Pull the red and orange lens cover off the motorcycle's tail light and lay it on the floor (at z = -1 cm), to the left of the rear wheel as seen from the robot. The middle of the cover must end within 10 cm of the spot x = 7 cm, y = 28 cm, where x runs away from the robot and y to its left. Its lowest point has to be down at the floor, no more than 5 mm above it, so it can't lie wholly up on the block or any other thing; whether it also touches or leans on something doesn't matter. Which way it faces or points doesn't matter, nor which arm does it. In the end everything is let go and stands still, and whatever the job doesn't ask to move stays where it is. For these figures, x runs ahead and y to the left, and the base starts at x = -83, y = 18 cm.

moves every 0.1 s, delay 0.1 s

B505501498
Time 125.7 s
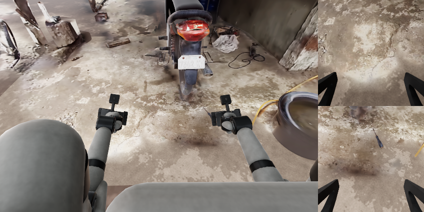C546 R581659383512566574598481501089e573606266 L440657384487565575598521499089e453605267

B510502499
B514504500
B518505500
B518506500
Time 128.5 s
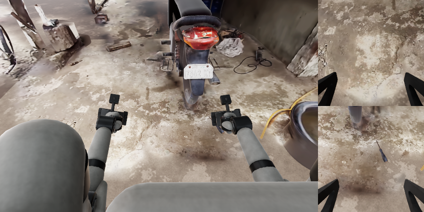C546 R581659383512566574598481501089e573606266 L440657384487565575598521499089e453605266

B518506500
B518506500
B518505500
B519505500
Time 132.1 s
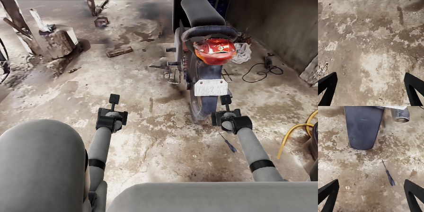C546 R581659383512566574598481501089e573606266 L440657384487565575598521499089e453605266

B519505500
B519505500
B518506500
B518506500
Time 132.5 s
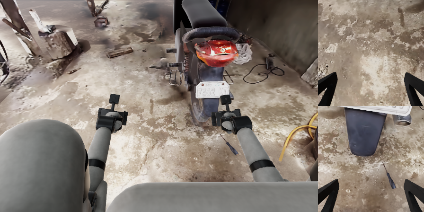C546 R581659383512566574598481501089e573606266 L440657384487565575598521499089e453605266

B518506500
B519506500
B514504500
B509503500
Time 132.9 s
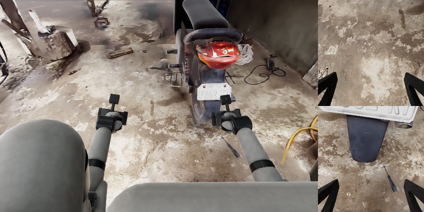C546 R581659383512566574598481501089e573606265 L440657384487565575598521499089e454605266

hold
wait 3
R499500500500500501500e500500500
R495499502501500504500e499500500
R490498504502500509500e499500500
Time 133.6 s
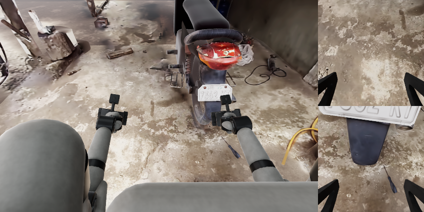C546 R581659383511566574598482501089e573606266 L440657384487565575598521499089e453605266

R485496506504500513500e498500500
R480493508505500517500e497501500
R476490510506501521500e496501501
R474486511507501523500e495501501
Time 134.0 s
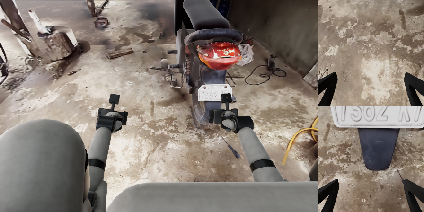C546 R574656386497562578600504500089e572606266 L440657384487565575598521499089e453605266

R474482512508502525500e495501501
R475477513509502528500e495501501
R478472514510503529500e494501501
R483468514511504530500e494501501
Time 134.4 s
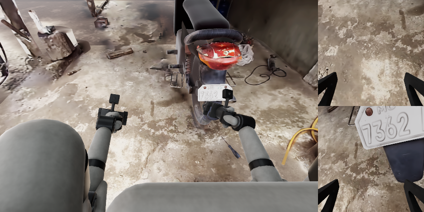C546 R564647392479547585591541500089e571606267 L440657384487565575598521499089e453605266

R487465514512505531500e494502500
R494463513513506531500e494502500
R500462511513507531500e493502500
R506462509512507530500e493502500
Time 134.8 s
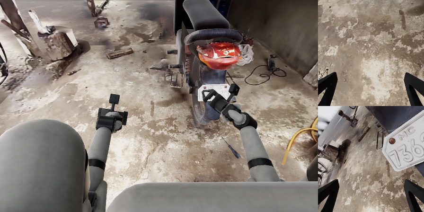C546 R561633397471524593570571504089e569606267 L440657384487565575598521499089e453605266

R512463508512508529500e494501501
R518464507512509528500e494501501
R521468504511509527500e494501501
R524473502510508524500e494501500
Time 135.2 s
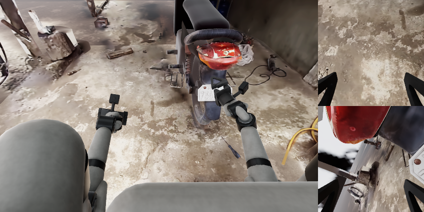C546 R567615401479494598533593513089e566607267 L440657384487565575598521499089e453605266

R525478500509508522500e495501500
R525482499508508520500e496501500
R522486498507507517500e496501500
R520491498505506514500e497501500
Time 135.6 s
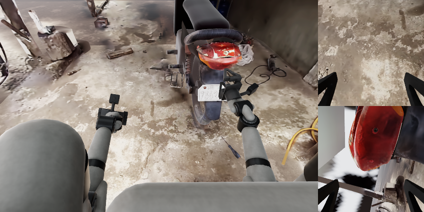C546 R576606401492478597509597522089e565607268 L440657384487565575598521499089e453605266

R516495498503505510500e497500500
R510498498502503506500e498500500
R505500499501502503500e499500500
R503501499
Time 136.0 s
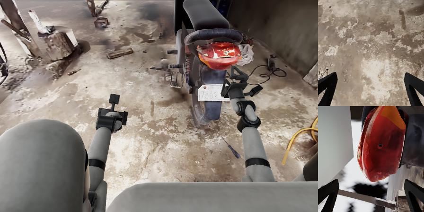C546 R580604400498475597501597525089e564607268 L440657384487565575598521499089e453605266

R502502499
R501502499
R501502499
R501502499
hold
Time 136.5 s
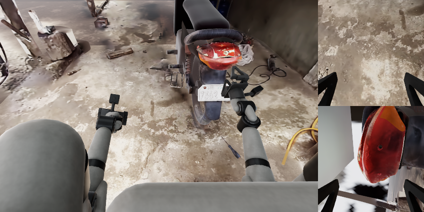C546 R580605400499475597501597525089e564607268 L440657384487565575598521499089e453605266

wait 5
R500499508
R500498516
R499494527
R497486533
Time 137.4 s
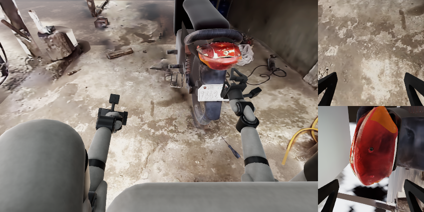C546 R581607405500477597499597523089e565605273 L440657384487565575598521499089e453605266

R497487534
R496489531
R496490525
R497491520
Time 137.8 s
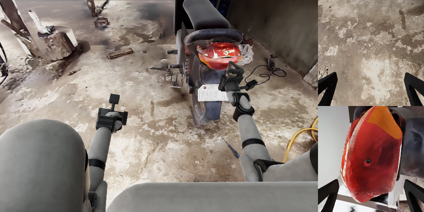C546 R581606416501476597499597524089e566598283 L440657384487565575598521499089e453605266

R498492514
R499493509
R499493505
R498495503
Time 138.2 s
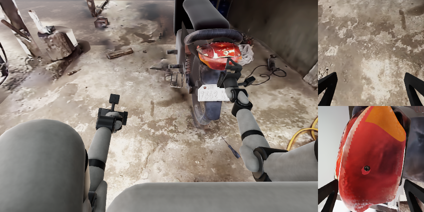C546 R580605419500476597499597524089e566594288 L440657384487565575598521499089e453605266

R498496502
R499496502
R499496502
R499496502
R499496501
